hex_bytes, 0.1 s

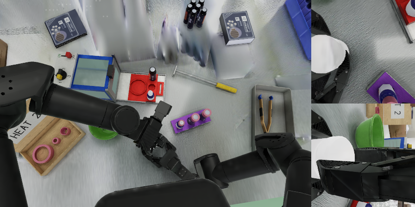R -31 809 59, -71 32 63, 66 0 75, 72. L -21 765 54, 0 100 -1, 89 -1 -47, 73. Camera 830, 0 96 27, 100 0 0

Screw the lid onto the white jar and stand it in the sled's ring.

80080080080080080068980080080080B7F78DAB42
